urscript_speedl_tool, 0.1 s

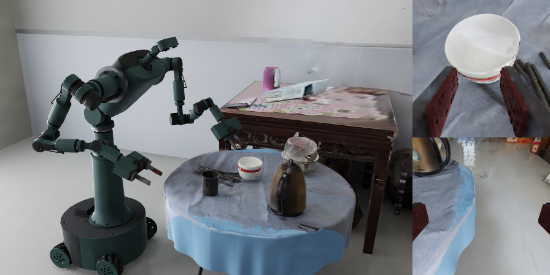R -212 685 1409, 87 35 -34, -36 -2 -93, 86. L 162 722 1857, 51 68 -52, -80 17 -57, 31. Camera 880, 0 34 94, 100 0 0

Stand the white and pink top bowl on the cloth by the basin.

speedl(in_tool([0.000, 0.000, 0.000, 0.00, 0.00, 0.00]), a=5) # right
rq_move(0) # right
speedl(in_tool([0.059, 0.098, 0.157, -0.24, -0.35, 0.28]), a=5) # left
rq_move(166) # left
